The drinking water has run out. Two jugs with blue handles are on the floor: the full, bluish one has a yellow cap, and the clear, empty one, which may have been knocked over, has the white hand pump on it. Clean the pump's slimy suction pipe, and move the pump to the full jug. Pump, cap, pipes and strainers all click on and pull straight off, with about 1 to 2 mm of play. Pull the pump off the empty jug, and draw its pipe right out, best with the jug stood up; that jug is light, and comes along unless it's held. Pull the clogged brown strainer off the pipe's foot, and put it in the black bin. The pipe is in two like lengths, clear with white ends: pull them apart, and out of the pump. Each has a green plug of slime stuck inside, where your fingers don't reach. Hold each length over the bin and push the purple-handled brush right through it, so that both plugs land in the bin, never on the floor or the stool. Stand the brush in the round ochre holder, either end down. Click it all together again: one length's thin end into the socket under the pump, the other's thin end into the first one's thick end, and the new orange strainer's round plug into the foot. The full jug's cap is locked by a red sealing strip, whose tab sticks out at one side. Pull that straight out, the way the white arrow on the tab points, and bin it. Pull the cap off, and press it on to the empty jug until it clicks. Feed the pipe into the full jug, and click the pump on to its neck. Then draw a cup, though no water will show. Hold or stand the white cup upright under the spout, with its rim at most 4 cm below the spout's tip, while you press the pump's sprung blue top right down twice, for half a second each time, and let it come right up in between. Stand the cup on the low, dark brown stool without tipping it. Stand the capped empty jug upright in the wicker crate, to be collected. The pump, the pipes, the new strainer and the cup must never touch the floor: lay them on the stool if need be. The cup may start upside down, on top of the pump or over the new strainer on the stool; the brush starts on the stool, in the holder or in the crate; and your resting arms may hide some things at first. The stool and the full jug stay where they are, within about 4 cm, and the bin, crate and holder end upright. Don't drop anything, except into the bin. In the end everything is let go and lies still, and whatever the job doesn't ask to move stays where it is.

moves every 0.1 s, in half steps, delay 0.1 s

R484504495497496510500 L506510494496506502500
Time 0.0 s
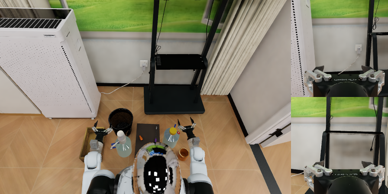C552 R583773414482501598598496518102e583768251 L429761398503513599600499497102e436761233

R467506490495494520500 L513518485492512502500
R437512475490486541500 L522538467484522507500
R410520467483480557500e501494476 L532554454477532511500e412446473
R400524461481480563500e505492474 L537568444471540514494e397434479
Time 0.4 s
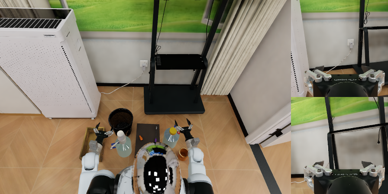C552 R574774411475502597595520524102e580768249 L433767393515522596599501484102e429757231

R394526460481476561500 L541576440469544514494
R392528460481476563500 L537574440471542514493
R396526461481478565500 L535568444473540513500
R396528459481478565500e497498488 L528556454476532509500
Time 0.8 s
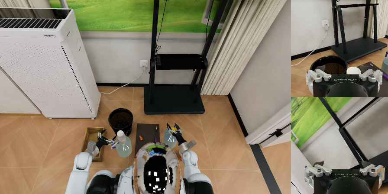C552 R552778403459498591570564533102e578768245 L443781381541543581588503453095e410745230

R398528461479478565500e510496493 L524546465480524507500
R394534458479476561500 L519534475486518505500
R392530460481478563500 L513522483492512504500
R406526465483480557500e494504508 L506512492496506502500
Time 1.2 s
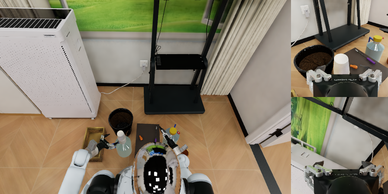C552 R531781395448487584526592530102e575768244 L447789374550554567580501439094e401740234

R420522470485482549500e513502513 L504504496
R445516481492488528500
R461510488495492518500
R482502497497496510500e519500511
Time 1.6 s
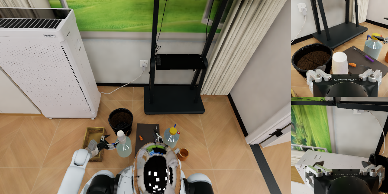C552 R518785390445478580494597522102e574769246 L447790373551555566579501438094e400739234

R494500500e524498509
R496500500
hold
hold
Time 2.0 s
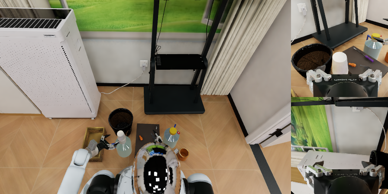C552 R516785389444478580491597521102e576769247 L447790373551555566578501438094e400739235

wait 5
L507510512
L513518523
L524536545
L533548560500500498500
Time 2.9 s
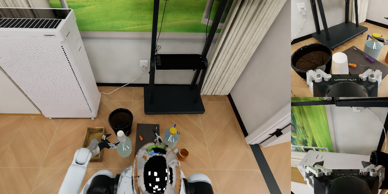C552 R516785389444478580491597521102e576769247 L450794378551555566578501438094e400742240

L539546556
L537540548
L528528533
L519518523
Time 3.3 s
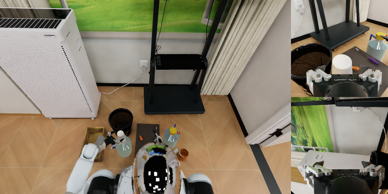C552 R516785389444478580491597521102e576769247 L457801387552555565578500438094e401749249

L509510514500498500460
L504504506500498500460e494496508
L500500500500500500462e490492505
L498500498500500500481
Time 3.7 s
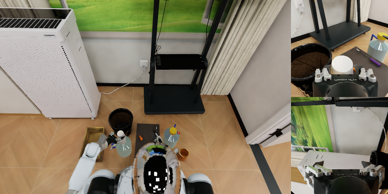C552 R516785389444478580491597521102e576769247 L459803389552555565579499438061e402750252

L498500500500500500489
L498498500500500500489
L498478500500500500489
L498458500
L502418504
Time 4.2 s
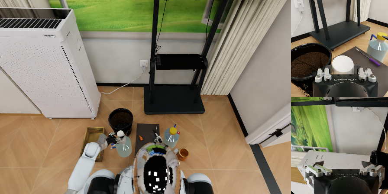C552 R516785389444478580491597521102e576769247 L458801389552556565579499438057e400749252

L502394502
L521410511503500482490e488490507
L539442518502496464490e508510508
L551484523497494448490
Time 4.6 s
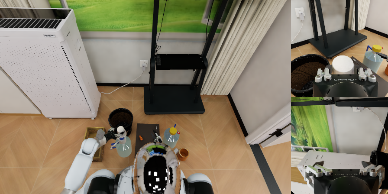C552 R516785389444478580491597521102e576769247 L462784390557550565578491438057e400749253

L568496528496494434490
L572506530494492428490
L572506532494492428490
L572506532496492430490
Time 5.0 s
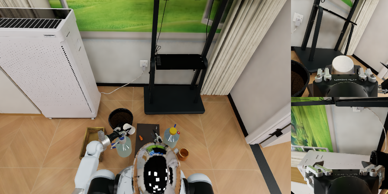C552 R516785389444478580491597521102e576769247 L476781396571520568568454443057e414760255

L572506532496492430490
L572506532494494428490
L572508532494494428490
L564508529495494438490e572524542
